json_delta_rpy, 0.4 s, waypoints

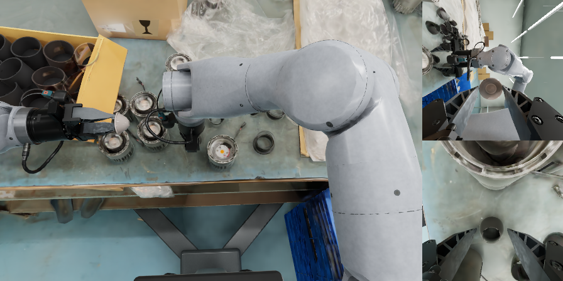R 404 36 15, 0 0 -100, 100 -1 0, 56. L 351 188 234, 0 -100 0, 0 0 100, 44. Camera 101 -1 777, 36 -1 -93, -4 -100 0

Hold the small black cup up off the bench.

{"right": {"position": {"x": 1.8, "y": 0.2, "z": -0.2}, "rotation": {"roll": 0.0, "pitch": -0.1, "yaw": 0.0}, "grip": 0.56}, "left": {"position": {"x": -0.1, "y": 0.1, "z": -0.1}, "grip": 0.00}}
